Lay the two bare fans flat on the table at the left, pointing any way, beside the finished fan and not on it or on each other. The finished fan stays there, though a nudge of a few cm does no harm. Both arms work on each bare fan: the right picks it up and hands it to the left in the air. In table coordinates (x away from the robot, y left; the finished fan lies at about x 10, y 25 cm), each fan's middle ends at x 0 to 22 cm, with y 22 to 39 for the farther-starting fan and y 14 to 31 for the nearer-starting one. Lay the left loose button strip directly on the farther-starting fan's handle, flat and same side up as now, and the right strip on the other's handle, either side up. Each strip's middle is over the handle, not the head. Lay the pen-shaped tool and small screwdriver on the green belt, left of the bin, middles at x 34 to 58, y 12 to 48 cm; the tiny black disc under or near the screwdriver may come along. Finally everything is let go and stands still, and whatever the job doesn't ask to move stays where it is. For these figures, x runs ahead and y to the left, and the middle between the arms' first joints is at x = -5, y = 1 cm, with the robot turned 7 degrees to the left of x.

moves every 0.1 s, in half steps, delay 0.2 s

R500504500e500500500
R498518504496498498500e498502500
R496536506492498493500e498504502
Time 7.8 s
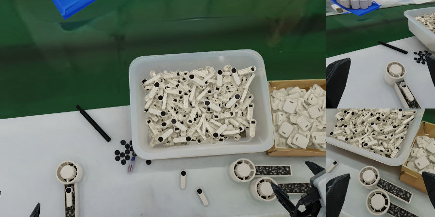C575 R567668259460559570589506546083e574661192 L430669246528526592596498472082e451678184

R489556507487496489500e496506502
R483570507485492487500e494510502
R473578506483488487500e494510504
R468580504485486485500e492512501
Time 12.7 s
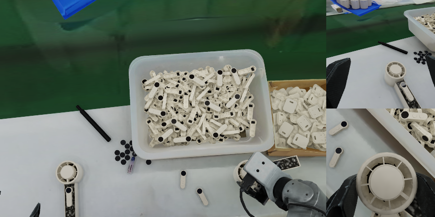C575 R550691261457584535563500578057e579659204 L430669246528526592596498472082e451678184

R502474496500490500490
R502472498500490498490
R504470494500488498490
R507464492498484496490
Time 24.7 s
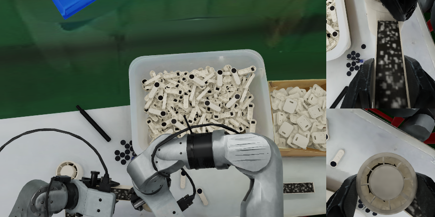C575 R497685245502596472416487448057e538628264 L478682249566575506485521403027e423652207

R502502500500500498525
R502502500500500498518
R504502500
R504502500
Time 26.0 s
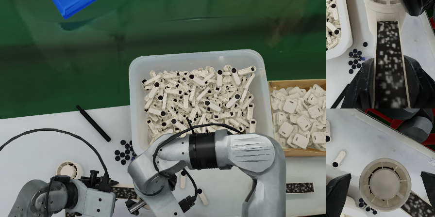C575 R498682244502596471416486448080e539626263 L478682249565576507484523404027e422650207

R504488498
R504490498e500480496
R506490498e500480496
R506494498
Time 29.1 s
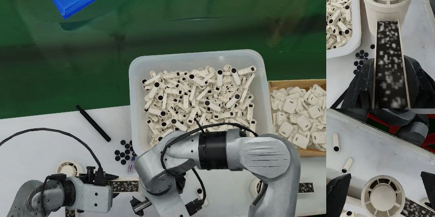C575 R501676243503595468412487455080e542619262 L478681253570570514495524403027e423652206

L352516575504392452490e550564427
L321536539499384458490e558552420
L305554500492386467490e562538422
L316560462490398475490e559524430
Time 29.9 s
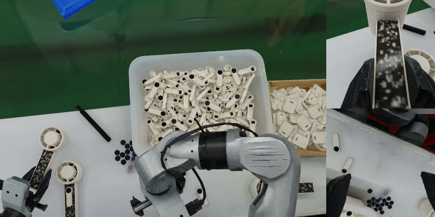C575 R501676243503595468412487455080e542620262 L430695262527543586595499470027e440670183

L500494496
L502494498
L504496498
L504496498
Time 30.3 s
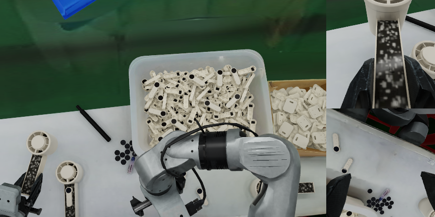C575 R501676243503595468412487455080e542620262 L426696260521543587597498477027e442671181

L504496498
L504496498
L504496498
L504494498
L504494498
L506494498
L504494498
L504494498
R500500500498504500500e502502500 L506494498
R502500504494510502500e512508501 L504494498
R503500510486520505500e526520500 L506494498
R507500517477532510500e542530499 L506494498
R512502525471542514500e555538494 L506494498
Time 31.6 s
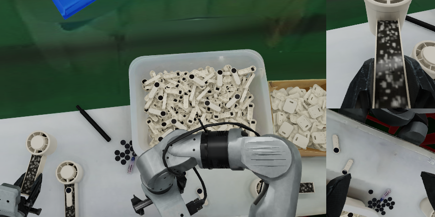C575 R502677244501594465410486459080e544621262 L426697260521543588597498477027e442671181

R520504532469550516500e565542487 L506494498
R531508538467558516500e572546477 L506494498
R547512542467564516500e577546468 L506494498
R565518545467570514500e580542456 L506494498
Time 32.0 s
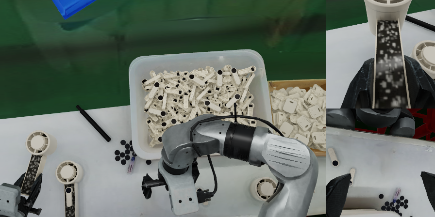C575 R506679248484586451404475489080e554628260 L426697260521543588597498477027e442671181

R583524542469574510500e576534446 L504496498
R600528535474576504500e573526435 L504496498
R616528527478574498500e565514429 L504496498
R629526516482572493500e557502428 L504496498
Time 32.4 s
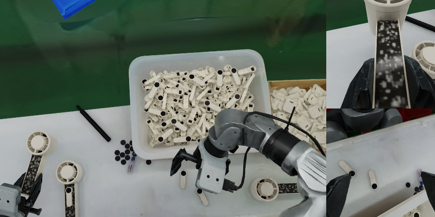C575 R519684255457574448411474538080e569635251 L426696260521543588597498477027e442671181

R636520504487568487500e547490429 L504496498
R639514492491562483500e537482431 L504496498
R634506482494554479500e529474438 L504496498
R624498477498548476500e520470447 L502496500
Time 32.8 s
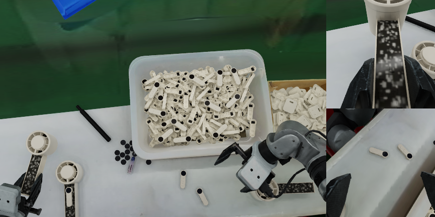C575 R543690256442572462436487575080e579636238 L426696260521543588597498477027e442670181

R610490476498538476500e513468457
R592486477500530478500e507470466
R567486483499522482500e504478476
R547490485499514486500e501482484
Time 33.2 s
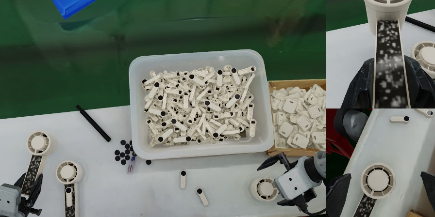C575 R563691251444579474456498590080e583632230 L427696260521543588597499477027e442670181

R523494494500508494500e501492492
R510496497
R506498496
R504498498
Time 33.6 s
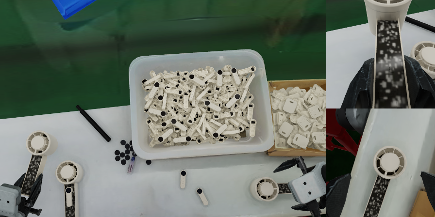C575 R571689249448583479464501593080e583629227 L427696260521543588597499477027e442670181

R504500496
R504500496
R506500496
R506500496
R506500496
R504500496
R504500496
R504500496
R504500496
R504500496
R504500496 L500512494498494502490
R504500496 L501522488496488502490
L503530484494484502490
L503534482492484501490
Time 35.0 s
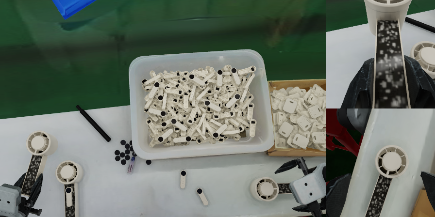C575 R572689249448583479464501593080e583629227 L427696260520543588598499478027e443671180

L505532484494486502490
L505534484494486502490
L505534482494486502490
L505536482492486501490
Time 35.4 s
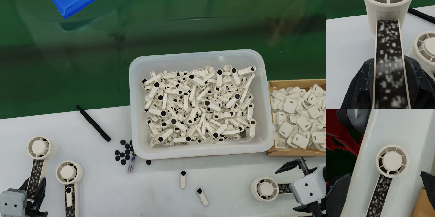C575 R572689249448583479465501594080e583629226 L427701257512545588599499487027e447672178

L505534482494486502490
L507532484494486502490
L507530488496492502490
L506528494
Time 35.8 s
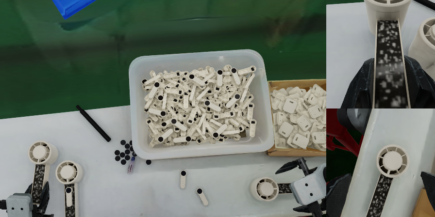C575 R572689249448583479465501594080e583629226 L427706255503548588600499497027e450673176

L504524498
L504526496
L506516498498500500528
L506512498498500500528
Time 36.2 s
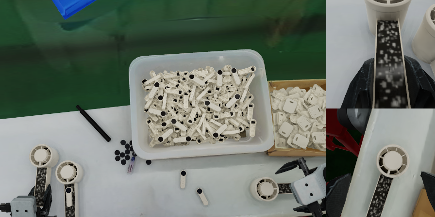C575 R572689249448583479465501594080e583629226 L427709253500549587600500500027e452674176

L506512496496500498521
L506514494496502498505
L506514494
L506514494
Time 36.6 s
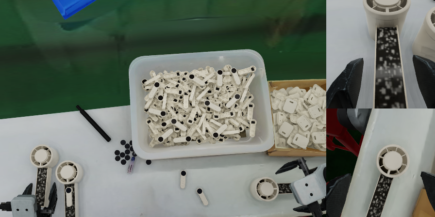C575 R572689249448583479465501594080e583629226 L427709254500547588600500499053e453674177

L506512494
L507500492494500498500
L507490490494500498500
L505480490
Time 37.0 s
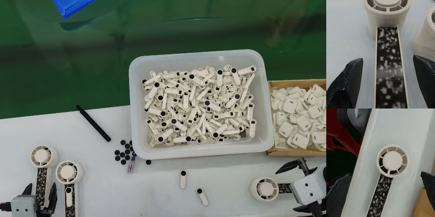C575 R572689249448583479465501594080e583629226 L427709254500547588600501499054e453674177

L505476490
L505482490
L504482496502492498500
L504480502508486499500
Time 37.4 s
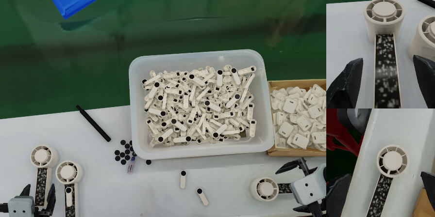C575 R572689249448583479465501594080e583629226 L428704254501548588600500498054e452672175

L504478506512484499500
L504478506512484499500
L504478506512482499500
L503476508514482499500
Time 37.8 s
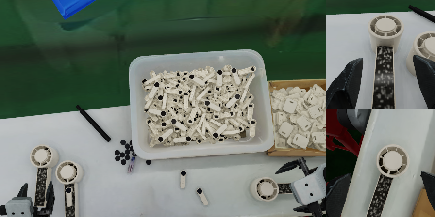C575 R572689249448583479465501594080e583629226 L428699255495542591600501505054e455673174

L506488504508490499500
L506498500
L508506499
L508508499
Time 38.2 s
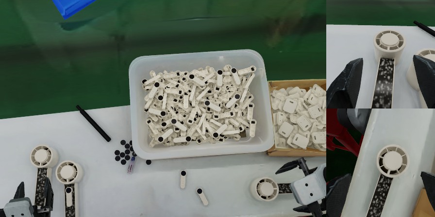C575 R572689249448583479465501594080e583629226 L427695256487535593599501514054e458674174

L506510498
L506510498
L506510496
L506510496
L506510498
L506510498
L506510496
L506510496
L506510498
L512510503e500502502
L529508520498506494500e493504508
L555506542499514488500e481508517
L582506560499520484500e468510526
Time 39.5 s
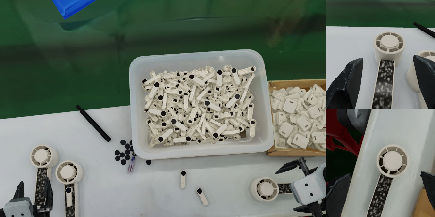C575 R572689249448583479465501594080e583629226 L427694256486534593599501514054e458674174

L607506566497528484500e459510533
L628512562493532483500e455508541
L643518549485536487500e452506547
L650526529479540490500e452502551
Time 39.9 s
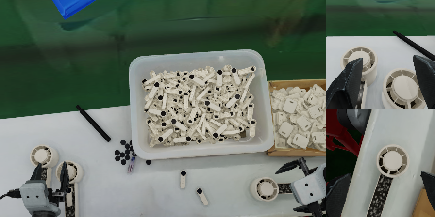C575 R572689249448583479465501594080e583629226 L440693267500532595600496501054e452675179

L650534507474542498500e454498551
L636542484471540506500e456492549
L617546465471538512500e461490545
L594548453471534516500e467488540
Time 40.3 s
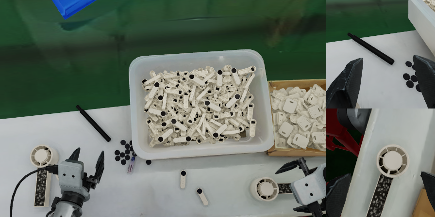C575 R572689249448583479465501594080e583629226 L460694274519539590598493482054e443675187

L572546449475528516500e473488534
L549540456479522516500e482490527
L533530466485514511500e489494517
L520518479492508505500e497500508
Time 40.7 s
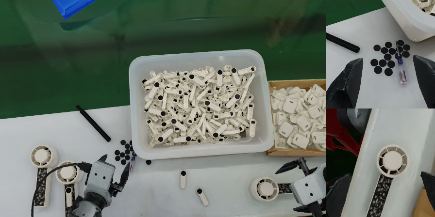C575 R572689249448583479465501594080e583629226 L476701268532554578593499463054e436673195

L511512487494504502500
L507506492
L506506494
L504504496
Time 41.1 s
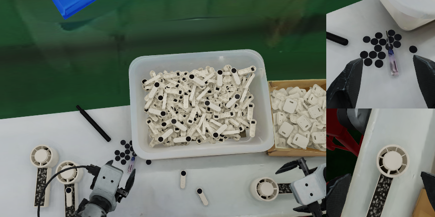C575 R572689249448583479465501594080e583629226 L479703265533559574591500459054e435672196

L504506496
L504504498
L504504498
L504504496
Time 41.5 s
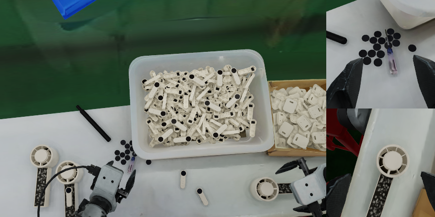C575 R572689249448583479465501594080e583629226 L479703265533559573591499459054e435672196

L504504496
L504504496
L504506496
L504506496
L504506496
L508516499498494502476
L512528497494486504476
L512530497494486504486
L510534497494484506500
L510536497494482506500
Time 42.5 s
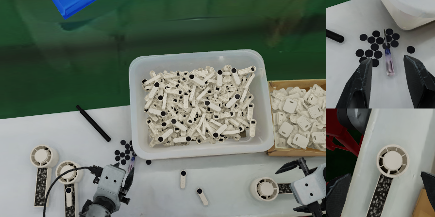C575 R572689249448583479465501594080e583629226 L480705265530560574593498464032e437674196

L514532497494484506500
L510532499494494506500
L508530501
L508524499
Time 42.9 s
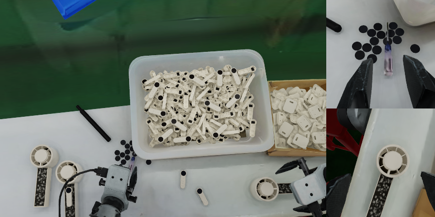C575 R572689249448583479465501594080e583629226 L481709265521562575597498474031e442678196

L510518501
L512516501
L512512501500502502469
L512508499500502502469
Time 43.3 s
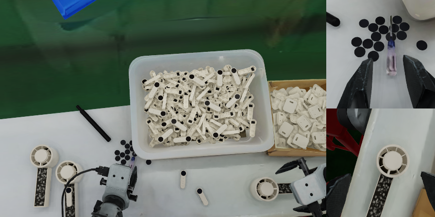C575 R572689249448583479465501594080e583629226 L481712266520563575597499475031e443679197

L510504497500504502483
L508506495500504502492
L508504497500504502492
L508504497500502502492
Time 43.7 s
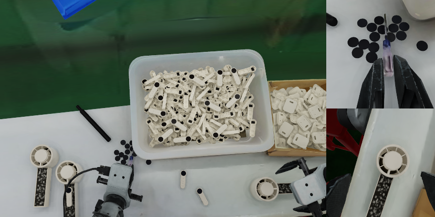C575 R572689249448583479465501594080e583629226 L481713266520563575597499476009e444679197

L502496496
L498486500
L496478500e483492511
L502474504502506498492e483492513
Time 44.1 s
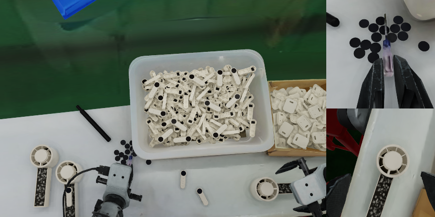C575 R572689249448583479465501594080e583629226 L481713266519563575597499476009e444679197

L507474509506508498492
L511478509508508497492
L512488505504506498492
L510496501
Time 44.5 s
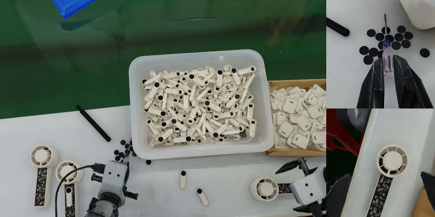C575 R572689249448583479465501594080e583629226 L479708268520561576597500474009e441677198

L510500499
L508502499
L508502499
L510502499
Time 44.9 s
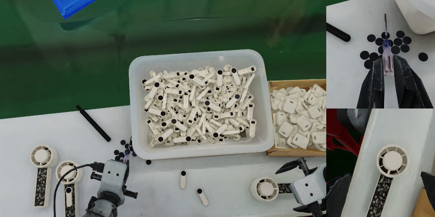C575 R572689249448583479465501594080e583629226 L479707269521560577596500473009e440677199

L510502497
L508502497
L508502497
L510502497
L510502497
L508502497
L510502497
L510502497
L503502508502500502492e506506504
L487500535508496507492e513512515
L465498572513488511492e522520532
L436496604517478515492e530524548
L419496618515472515492e539526563
L409498620509468513492e545522572
L411502612504468506492e549516576
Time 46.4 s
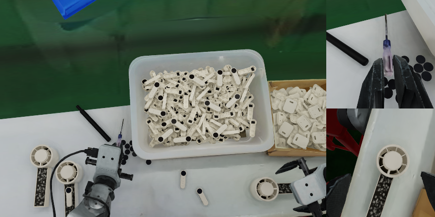C575 R572689249448583479465501594080e583629226 L473705282513553584598504482009e444680205

L425510597496470502492e551508576
L444520576490476495492e551502572
L468526558486482493492e545496564
L485528539484490493492e538494549
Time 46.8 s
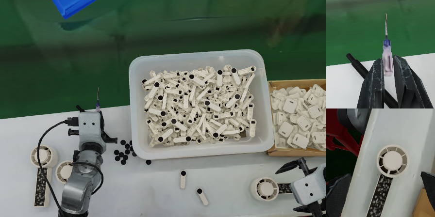C575 R572689249448583479465501594080e583629226 L460703300498550587600505499009e451683217

L500520524488496495492e526494534
L507512511492500499492e515496519
L512502507
L518496507500506504492
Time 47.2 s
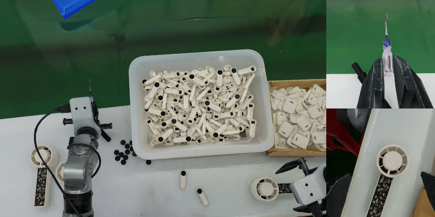C575 R572689249448583479465501594080e583629226 L455708307493556582600499510009e458682225

L519494507500506504492
L519494507500506504492
L518494507500506504492
L519494507502506504492
L518494507502506504492
L519494507502506504492
L519496507500506502492
